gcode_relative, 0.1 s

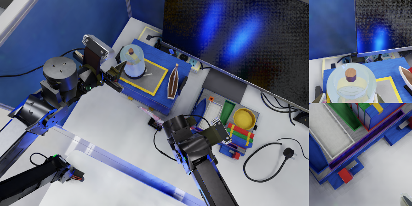R 302 -97 151, 41 -29 -87, -63 -78 -3, 85. L 384 226 310, 90 -22 -37, -24 -97 0, 42. Camera 176 10 828, 25 12 -96, 42 -91 0

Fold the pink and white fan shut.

T1 G91 G1 X-3.9 Y9.9 Z-3.0 A-0.5 B-1.2 C1.8 S87.1
T2 G91 G1 X0.0 Y0.0 Z0.0 A0.0 B0.0 C0.0 S41.8
